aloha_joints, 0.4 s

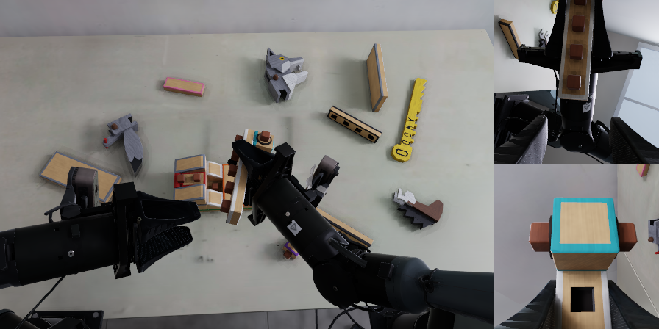R joints 66 86 -27 38 -52 88, 251 -6 236, 80 59 -10, -27 20 -94, 31. L joints -27 46 -30 -73 45 -19, 130 66 294, 29 -90 -33, 30 -25 92, 48. Camera 4 0 717, 44 -3 -90, -2 -100 2
[-0.476, 0.811, -0.530, -1.267, 0.781, -0.325, 0.48, 1.147, 1.492, -0.472, 0.656, -0.911, 1.528, 0.31]

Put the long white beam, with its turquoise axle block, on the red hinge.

[-0.470, 0.832, -0.544, -1.261, 0.785, -0.316, 0.48, 1.221, 1.512, -0.501, 0.749, -0.939, 1.550, 0.00]
